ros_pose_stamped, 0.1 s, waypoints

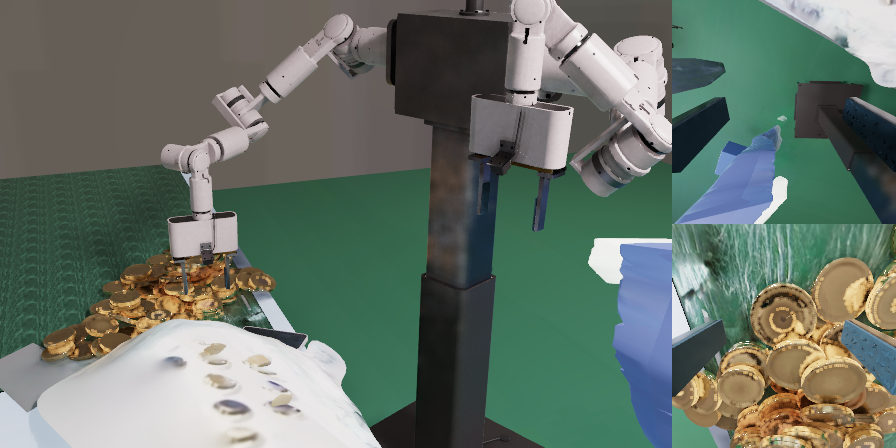R 471 -410 85, 0 0 -100, 91 -41 0, 94. L 422 409 469, 1 -1 -100, 2 -100 1, 94. Base. Camera 1405 1050 868, -64 -68 -34, -73 68 0
right_pose: {position: {x: 0.4713, y: -0.4099, z: 0.0846}, orientation: {x: 0.840, y: 0.542, z: 0.001, w: 0.002}}
right_gripper: {position: 0.0937}
left_pose: {position: {x: 0.4217, y: 0.4090, z: 0.4693}, orientation: {x: 1.000, y: 0.012, z: 0.003, w: 0.005}}
left_gripper: {position: 0.0940}
base: {forward: 0.0000, left: 0.0000, turn_left: 0.000}

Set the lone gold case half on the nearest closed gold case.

right_pose: {position: {x: 0.4715, y: -0.4102, z: 0.1009}, orientation: {x: 0.841, y: 0.541, z: -0.001, w: -0.001}}
right_gripper: {position: 0.0938}
left_pose: {position: {x: 0.4216, y: 0.4099, z: 0.4693}, orientation: {x: 1.000, y: 0.013, z: 0.003, w: 0.004}}
base: {forward: -0.0001, left: -0.0002, turn_left: 0.000}
